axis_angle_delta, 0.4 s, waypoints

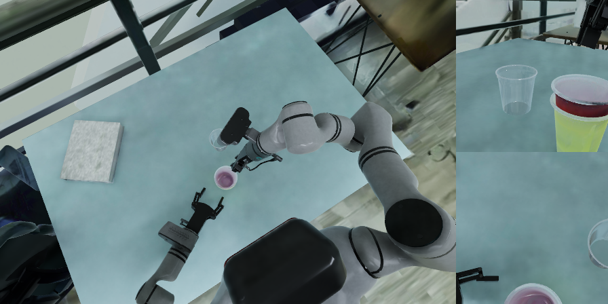R 302 -99 149, 18 26 -95, 49 -86 -14, 24. L 262 21 49, 48 -79 -38, -85 -53 2, 64. Camera 167 14 855, 24 -14 -96, -52 -86 0

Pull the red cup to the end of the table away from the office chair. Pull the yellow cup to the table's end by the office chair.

right position: 0.0 2.0 0.9; rotation: -0.63 0.77 0.06 1.3; gripper: 2.4
left position: -0.9 -1.2 -1.3; rotation: -0.46 -0.65 -0.61 3.8; gripper: 6.4
